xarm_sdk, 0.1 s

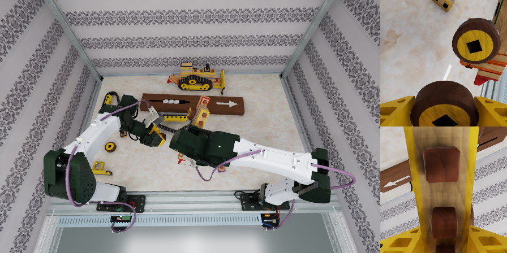R 220 -19 253, 79 9 -60, 17 92 35, 31. L 237 132 155, -6 -74 -67, -80 -37 48, 51. Camera -102 2 848, 49 1 -87, -1 -100 -1
right.set_servo_cartesian([220.1, -18.9, 252.8, 149.6, 45.6, 146.9])
right.set_gripper_position(287)
left.set_servo_cartesian([236.9, 131.8, 155.0, 144.2, -34.5, -43.0])
left.set_gripper_position(465)

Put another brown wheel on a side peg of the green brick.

right.set_servo_cartesian([220.1, -18.8, 252.8, 149.5, 45.6, 146.9])
right.set_gripper_position(0)
left.set_servo_cartesian([244.0, 105.9, 190.6, 146.2, -50.3, -54.3])
left.set_gripper_position(94)
